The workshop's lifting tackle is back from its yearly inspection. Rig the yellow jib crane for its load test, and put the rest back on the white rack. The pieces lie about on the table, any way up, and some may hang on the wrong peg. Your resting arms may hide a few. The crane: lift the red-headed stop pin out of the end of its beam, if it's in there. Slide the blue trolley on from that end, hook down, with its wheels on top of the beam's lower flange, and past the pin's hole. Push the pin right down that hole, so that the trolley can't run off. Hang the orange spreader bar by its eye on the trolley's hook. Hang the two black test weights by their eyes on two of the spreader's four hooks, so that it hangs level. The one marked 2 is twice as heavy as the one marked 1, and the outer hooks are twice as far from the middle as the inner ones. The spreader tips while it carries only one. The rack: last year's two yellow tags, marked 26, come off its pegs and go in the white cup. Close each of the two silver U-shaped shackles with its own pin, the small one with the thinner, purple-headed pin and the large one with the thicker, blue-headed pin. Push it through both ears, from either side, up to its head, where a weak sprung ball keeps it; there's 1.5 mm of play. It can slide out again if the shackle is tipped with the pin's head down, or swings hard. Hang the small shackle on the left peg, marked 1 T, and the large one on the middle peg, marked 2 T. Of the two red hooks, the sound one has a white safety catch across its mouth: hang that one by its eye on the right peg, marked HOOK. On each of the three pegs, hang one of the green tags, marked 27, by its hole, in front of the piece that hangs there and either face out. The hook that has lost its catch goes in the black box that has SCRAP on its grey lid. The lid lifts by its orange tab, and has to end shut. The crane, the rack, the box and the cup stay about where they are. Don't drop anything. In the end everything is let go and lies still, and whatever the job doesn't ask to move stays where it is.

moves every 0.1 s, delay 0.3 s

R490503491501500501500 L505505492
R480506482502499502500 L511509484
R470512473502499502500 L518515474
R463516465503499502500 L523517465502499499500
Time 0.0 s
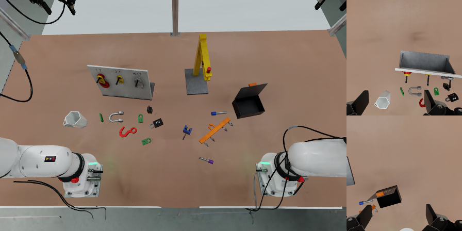C569 R650606392499600494599500490088e642565281 L397608394496600500600504499088e380565280

R461518460503499501500 L525518459503498499500
R461520457503500501500 L525518454503498498500
R461521456503500501500 L524518453503498498500
R462522457503500502500 L523519454503498498500
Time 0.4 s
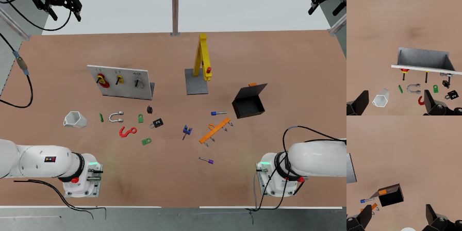C569 R643609388499600494600500492088e641564276 L401612389496600498600504498088e381564276

R463522458503501502500 L523520455503498498500
R464522459503501502500 L523521456503498498500
R465521460503501501500 L523521457503498498500
R465521461504501501500 L523520457503498498500
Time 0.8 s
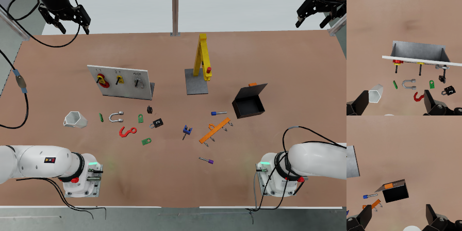C569 R631615377500600495600500495088e639563263 L410618376496600499600504498088e382563263

R464521461504501501500 L523520458503498498500
R465521461504501502500 L523520458504498498500
R465521460503501502500 L523520458504498498500
R466521461503501502500 L523520458504498498500
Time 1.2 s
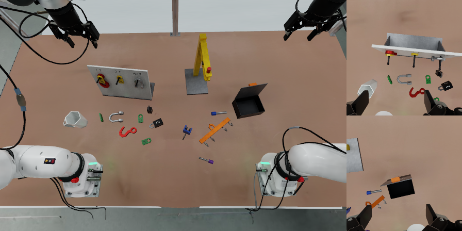C569 R621621368500600496600500496088e637563252 L417625365496600499600504498088e382563253

R466520462503501501500 L522519458503498498500
R466520462503501501500 L522519459503498498500
R466520462504501501500 L522519460503498498500
R466520463504501502500 L522519461504498498500
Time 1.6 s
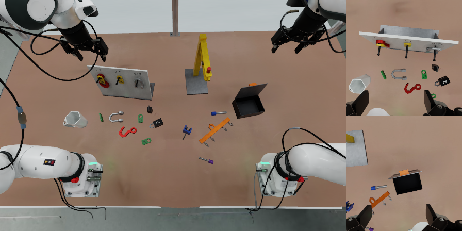C569 R610627358500600497600500497088e637564243 L424631354496600499600504498088e381564244

R467520463504501502500 L523519461504498497500
R468520463503501502500 L522519460504497497500
R468519463503501501500 L521518461504497497500
R468519463504501501500 L521518461504498498500
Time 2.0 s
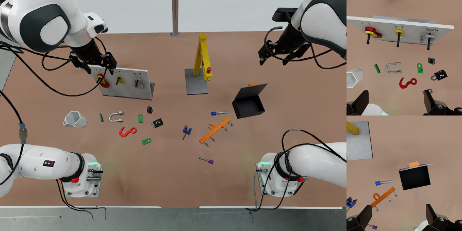C569 R601632350501600498600499498088e637566237 L430637344496600499600503498088e381566238

R468519464504501502500 L521518462504498498500
R469519464504501502500 L522518462504498498500
R470519464504501502500 L519516467504498497500
R470519465504501502500 L515513471503498497500
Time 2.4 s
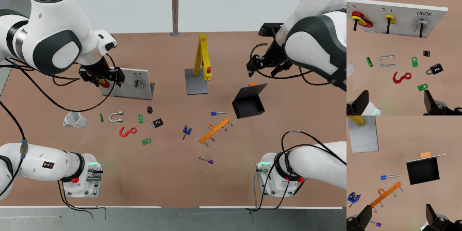C569 R589639339501600498600499500088e638568230 L439643332497600500600503499088e379568230

R471518467504501502500 L512510476503497497500
R479513475503502501500 L508506484503497497500
R483511479503502501500 L507505487503498497500
R486509482503502502500 L506504489503498497500
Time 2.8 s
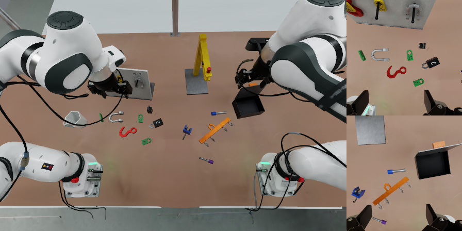C569 R579645329501600500600499501088e638570225 L444649323497600500600503499088e378570225

R486508483503502503500 L505503490503498497500
R488507484503501502500 L505502490503498497500
R492504488503502502500 L503500492503498497500
R494503489503502502500 L503500494503498497500
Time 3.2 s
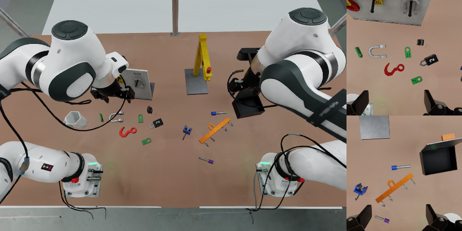C569 R574648325502600500600498502088e639571223 L446650320497600501600503499088e377571224

R494503490503502502500 L502499495503498497500
R494503490502502503500 L502499495503498497500
R493503490502502502500 L503500494503498498500
R495503491503502502500 L503499495503498498500
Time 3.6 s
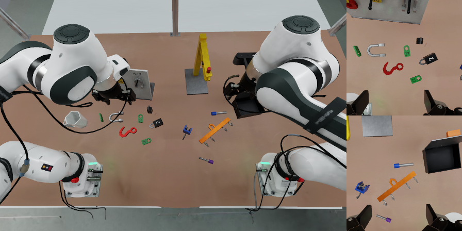C569 R571649322502600501600498502088e639572222 L447651318498600501600502499088e377571223

R495502492503501502500 L502499495503498498500
R495502491503501502500 L501498496503498497500
R497501492502502503500 L501498497503498497500
R498501494502502503500 L501498497503498497500
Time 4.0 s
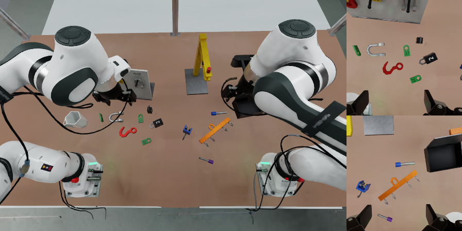C569 R570650321502600501600498503088e639572222 L447652318497600501600503499088e377572223

R499500495502502503500 L501498497503498497500
R500500496502502502500 L501498497503498497500
R500499496502502502500 L501498497503498497500
R500499496502502502500 L500498497503499498500
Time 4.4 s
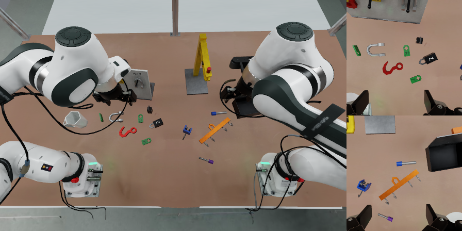C569 R569651320502600501600498503088e639572222 L447652318497600501600503499088e376572222

R500499496502502502500 L499498497
R500499496502502502500 L499499498
R500499496503502502500
R501500497502501501500
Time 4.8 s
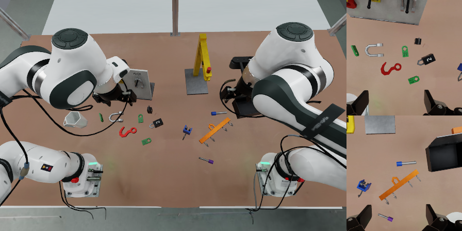C569 R569651320502600501600498503088e639572221 L447651317499600503600501501088e376573220

R501500497
hold
hold
hold
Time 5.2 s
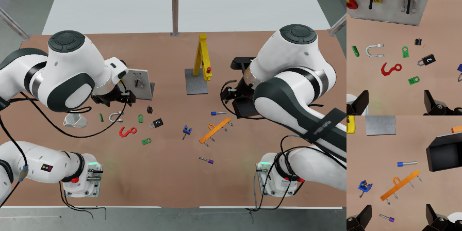C569 R569651319500600503600499502088e640573220 L447651317500600504600500501088e375574219

hold
R492497507499503501460
R485493515497506502460
R480488527495509502460
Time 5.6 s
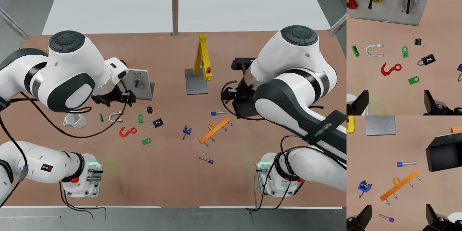C569 R569651319500600503600500502088e640573219 L447651317500600504600500501088e375574219

R475483538492511501476
R472481547489512501491
R477486541489509500500
R478487541488509499500
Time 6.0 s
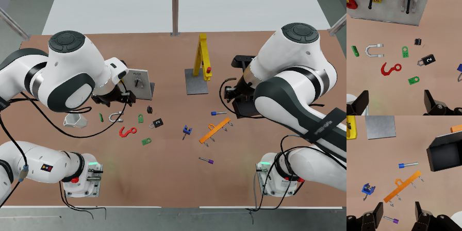C569 R567649321498600504600502495052e639572221 L447651317500600504600500501088e375574219

R479487542488509499500
R478483545488510498500
R484486538491508497500
R484486540490508498500
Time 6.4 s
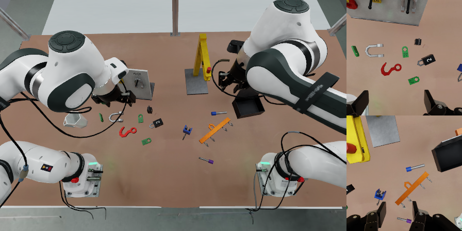C569 R560645331495600498599505484047e633567234 L447651317500600504600500501088e375574219

R484486543490509498500
R483485545489510498500
R486487541491508498500
R488490539491507499500
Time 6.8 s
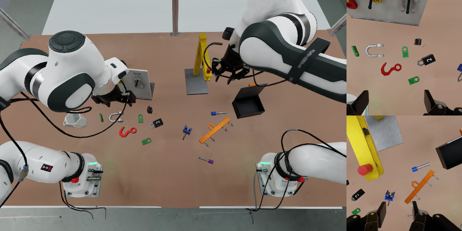C569 R553641341493599490596504472047e630564250 L447651317500600504600500501088e375574219

R491492536492507499500
R493493532492506499500
R495493529493505498500
R499495524494504498500
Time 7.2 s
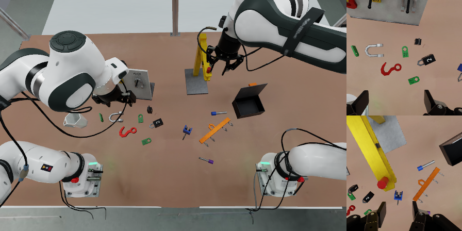C569 R548637350490598485593504464047e628564264 L447651317500600504600500501088e375574219

R500497522495503498500
R502498521496503498500
R503498520496503498500
R503498520496503498500
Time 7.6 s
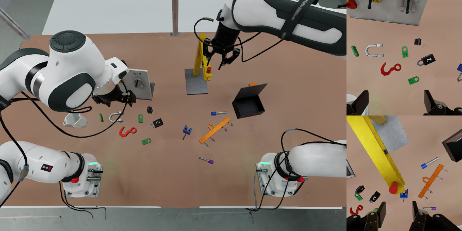C569 R545635354488597481591504459047e628564272 L448651317500600504600500501088e375574219

R504499519496502497500
R504500519496502497500
R504501519496502498500
R504501517496501498500
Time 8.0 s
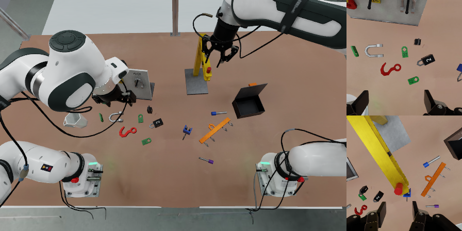C569 R543634356486597480590504456047e628565275 L448651317500600504600500501088e375574219

R506502515497500497500
R507502513497500497500
R508502512498500497500
R508502512498500497500
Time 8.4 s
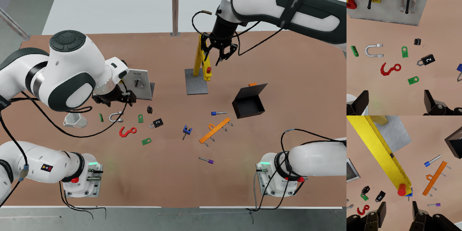C569 R542634358486597479589503455047e628565277 L448651317500600504600500501088e375573219

R508503512498500497500
R508503512498500497500
R508503512498500497500
R508503512498500497500
R508503512498500497500
R506502511498500498500
R504502509
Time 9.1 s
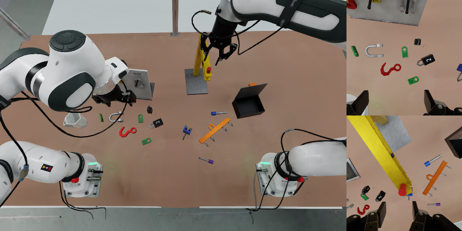C569 R542634358486597479589503455047e628566278 L448651317500600504600500501088e375573219

R501501505
hold
hold
hold
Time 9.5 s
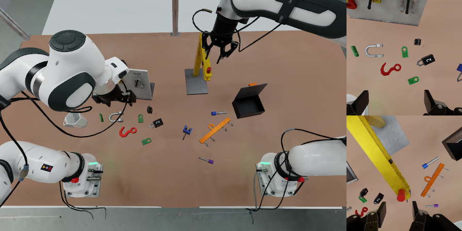C569 R544635361488597477589501455047e628566281 L448651317500600504600500501088e375573219

hold
hold
hold
hold
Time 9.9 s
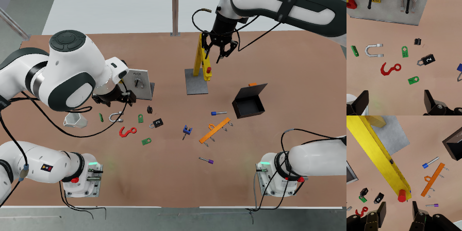C569 R544635361488597477589501455047e628567282 L448651317500600504600500501088e375573219

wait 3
R500507498
R499514496
R498522493
R498527493500501500500
R497527494
R497522496
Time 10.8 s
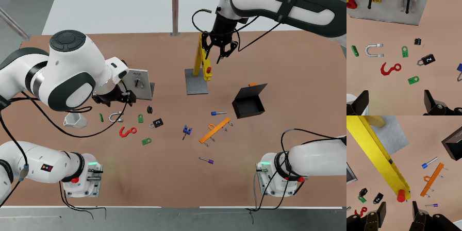C569 R544636360489596476589499455047e628567282 L448651317500600504600500501088e375573219

R497519496
R497516497
R496515497
R496514497
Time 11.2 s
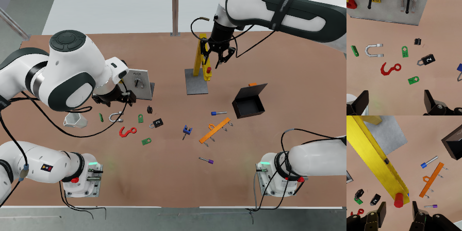C569 R544641359490596475589498455047e627567282 L448651317500600504600500501088e375573219

R496513496
R497513496
R497512497
R497510497
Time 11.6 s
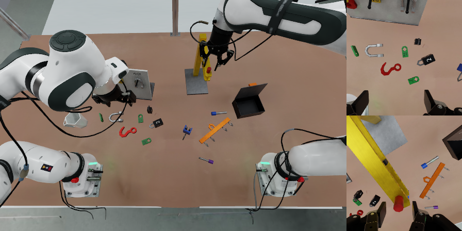C569 R544645358490596475589498455047e627567282 L448651317500600504600500501088e375573219

R497508497
R497506498
R497505498
R497505498
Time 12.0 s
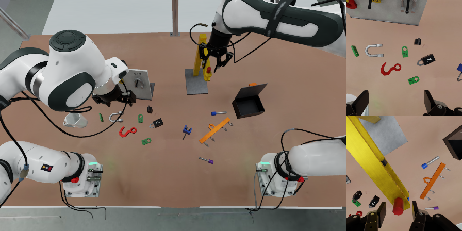C569 R544646358490596475589498455047e627567282 L448651317500600504600500501088e375573219

R497505498
R497505498
R498504497
R499501496
R500498496
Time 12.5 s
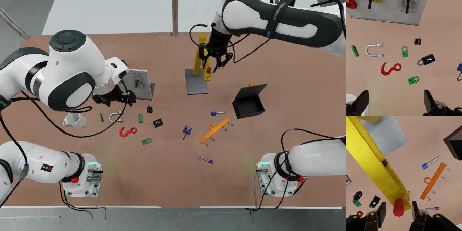C569 R543647358489597476589499454047e627567282 L448651317500600504600500501088e375573219

R501497497
R501497499
R501498499
hold
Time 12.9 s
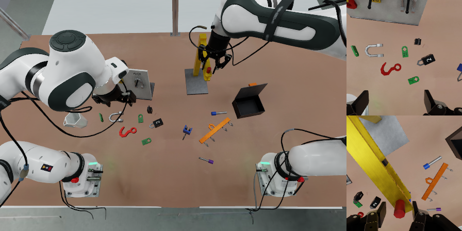C569 R543648357489597477589499454047e627566281 L448651317500600504600500501088e375573219

hold
hold
R500498500
R501498500
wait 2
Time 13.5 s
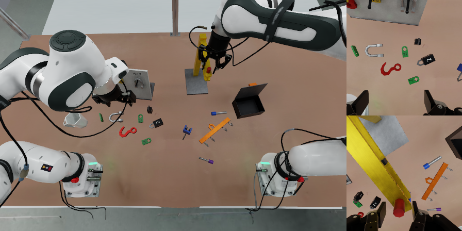C569 R543648357488597477589500454047e627566280 L448651317500600504600500501088e375573219

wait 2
R500499500499499500460
R500499500499499500460
R500497500499499500460
R500494500499499500470
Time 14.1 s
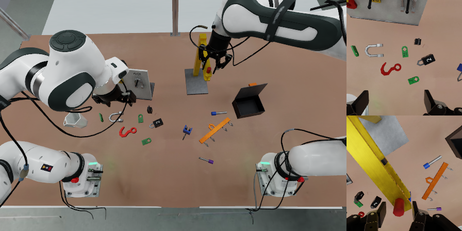C569 R543648357488597477589500453046e627566280 L448651317500600504600500501088e375573219

R500489500499499500481
R500485499499499500481
R500477499499499500481
R500471499
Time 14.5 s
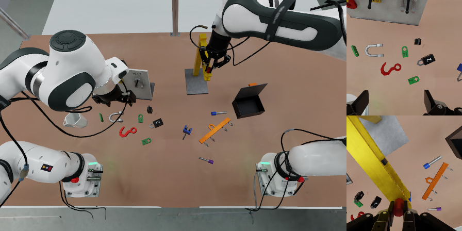C569 R543648357488597477589500454018e627566280 L448651317500600504600500501088e375573219

R500467500
R500466500
R500466500
R500467500
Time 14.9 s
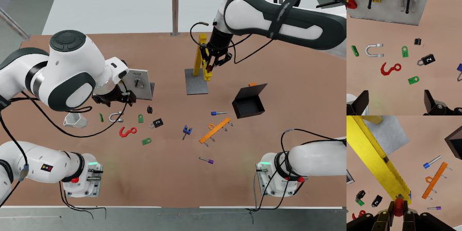C569 R543642357488597478589501454018e627566279 L448651317500600504600500501088e375573219

R499471500
R499474501
R499482501
R500488501497501499490
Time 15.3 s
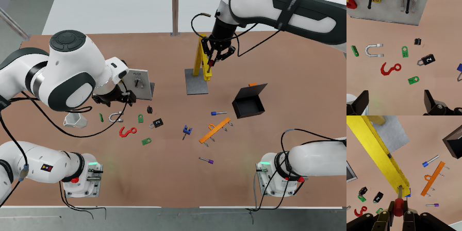C569 R543634357488597479589501455018e628566278 L448651317500600504600500501088e375573219

R500493501497501498490
R500496501497502498490
R500496501497502498490
R500496502497502499490
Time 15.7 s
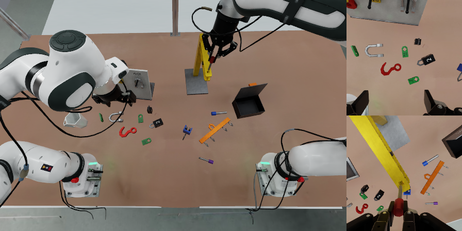C569 R543630357488597479590502456018e628566278 L448651317500600504600500501088e375573219

R500496502497502499490
R500496502497501499490
R500496502497501499490
R499496501497501499490
R499496501497501499490
R499496501497501499490
R500496502497501499490
R500496502497501499490 L509501507501501500487
R499497502 L518501513502502499487
R498498503 L531505519503504499487
R498498502 L542510522503505499500
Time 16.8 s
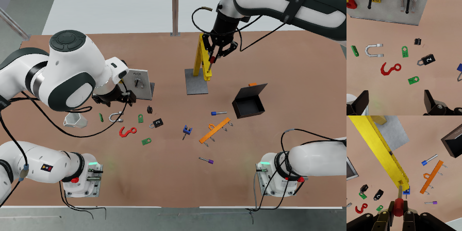C569 R543630357488597478590501456018e628566278 L448651317500600504600500501088e376573220

R498498502 L548514523503506499500
R498498502 L550519521502506499500
R498498503 L551522517501505499500
R498498503 L550524514501504499500
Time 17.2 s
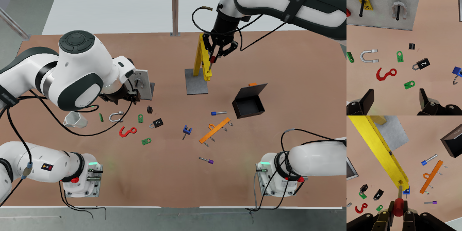C569 R543630357488597478590501456018e628566278 L456652321500600509600500496075e379571224

R498499503 L538517510
R498500503 L537519507501502498500
R498500503 L538520505501502498500
R498500503 L543525504502503498500
